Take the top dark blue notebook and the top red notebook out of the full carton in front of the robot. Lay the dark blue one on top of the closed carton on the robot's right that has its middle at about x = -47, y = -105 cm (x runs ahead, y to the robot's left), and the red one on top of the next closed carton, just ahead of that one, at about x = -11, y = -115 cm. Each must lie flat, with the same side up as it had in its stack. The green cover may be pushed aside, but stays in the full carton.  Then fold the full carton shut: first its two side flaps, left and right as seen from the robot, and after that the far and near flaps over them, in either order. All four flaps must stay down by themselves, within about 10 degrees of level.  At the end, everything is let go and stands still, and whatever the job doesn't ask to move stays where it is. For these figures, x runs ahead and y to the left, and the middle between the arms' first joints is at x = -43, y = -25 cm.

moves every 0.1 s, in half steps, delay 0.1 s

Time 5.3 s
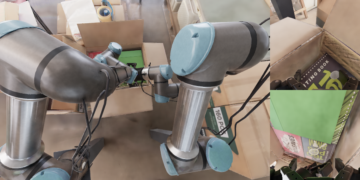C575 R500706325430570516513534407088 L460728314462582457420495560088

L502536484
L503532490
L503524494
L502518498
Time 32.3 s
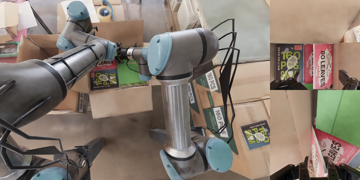C575 R478711368428562532513557419034 L454686358499600505485495599088

R500478512500500500468 L439394463
R501484510500500500482 L459432474
R501488508500500500485 L474458482
R499492506500500500494 L486476488
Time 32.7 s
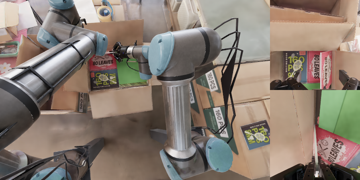C575 R478709369428562532513557419006 L446672354499600505485495599088

R499494504502500500494 L493488493
R500496502502500500494 L497492495
L499496496
L499496496
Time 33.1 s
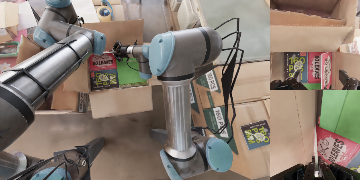C575 R478708369428562532513557419006 L445670353499600505485495599088

hold
hold
hold
hold
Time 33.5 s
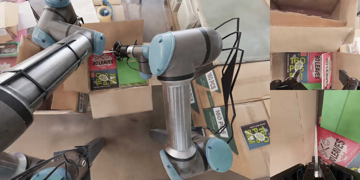C575 R478708370428561532513558419006 L445670352499600505485495599088

hold
R503468490 L461494492
R505436482 L421486484
R533400468500504500494 L384480475
R563376459500506500494 L361474469
R607368449502510500494 L351478466500500500486
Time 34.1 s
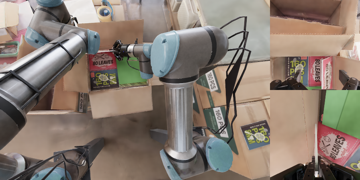C575 R480701368428561533513558419006 L437668351499600505485495599088

R642366444504514503494 L348484463498500500486
R674378447506520503494 L370498465496500499466
R695388452508524501494 L392508468494500499466
R712404462508530501494 L419518474492500499460
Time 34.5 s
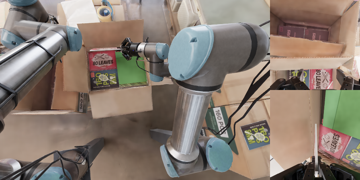C575 R495685362430560538508559420006 L420666347499600504485496599076

R720418472506534501494 L440526479490500499460
R729432483506536501494 L456532481490500499460
R732440490504540501494 L464534485490500499460
R735448496504542499494 L471530488492500499460
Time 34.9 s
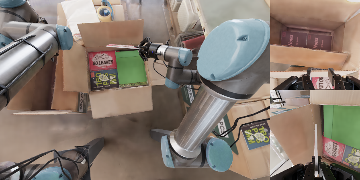C575 R522674359436559549497562421006 L411669344500600501485499599040

R738454501504542499494 L475528490492500499465
R740460503504544499494 L483520493494500499474
R740464505504544499494 L490514497496500499483
R742468505504546499494 L494508499498500500493
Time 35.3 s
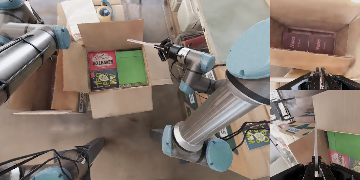C575 R551668360446558560484563424006 L408672342501600497485503599004

R742472505504546499494 L498504502
R743474499504546499494 L500504502
R744478493504546501494
R743480483504546501494
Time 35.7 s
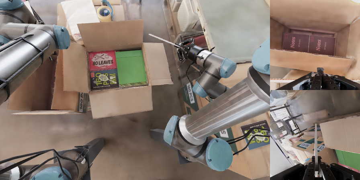C575 R580665361459557571470565430006 L408673342501600497485503599000

R742482477504548501494
R742486465502548498494
R741488457502548498494
R739492444502546498494
